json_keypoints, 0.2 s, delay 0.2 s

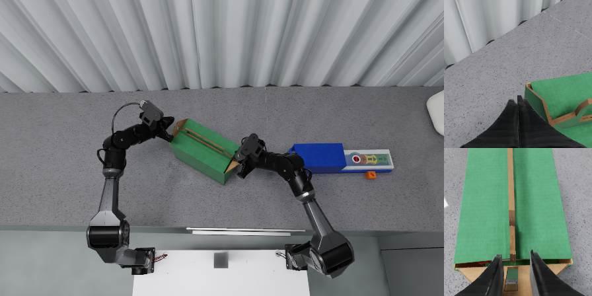R 318 -68 201, 38 60 -71, 84 -55 -2, 20. L 458 167 217, 63 -55 -55, -67 -75 -1, 0. Camera -1 -4 1056, 38 -1 -92, -3 -100 0
{"right": {"points": [273.2, -139.8, 286.5, 301.8, -57.3, 201.7, 335.0, -79.0, 201.1]}, "left": {"points": [382.7, 233.2, 283.1, 451.4, 159.7, 217.0, 464.7, 174.6, 217.3]}}

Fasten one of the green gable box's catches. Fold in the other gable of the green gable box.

{"right": {"points": [257.4, -154.9, 293.1, 290.4, -63.7, 219.6, 324.2, -85.2, 219.0]}, "left": {"points": [382.6, 233.2, 283.0, 451.4, 159.7, 217.0, 464.7, 174.6, 217.3]}}
